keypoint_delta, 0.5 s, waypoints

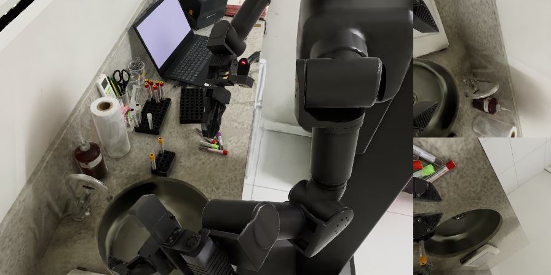R 7 845 781, -22 58 -78, -64 -69 -34, 18. L -172 691 336, -69 58 44, 55 1 84, 103. Camera 932, 0 74 67, 100 0 0

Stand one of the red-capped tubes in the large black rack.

R493466456515564602534588575
